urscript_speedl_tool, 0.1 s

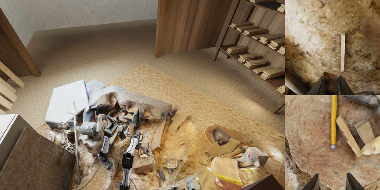R -66 1547 680, 0 100 -2, 95 -1 -30, 28. L -254 1726 886, -1 100 -1, 62 0 -78, 15. Camera 1662, 0 72 70, 100 0 0

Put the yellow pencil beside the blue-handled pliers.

speedl(in_tool([0.002, -0.001, -0.003, -0.02, 0.02, 0.01]), a=5) # right
rq_move(183) # right
speedl(in_tool([0.001, -0.002, -0.008, 0.00, -0.03, -0.01]), a=5) # left
rq_move(228) # left
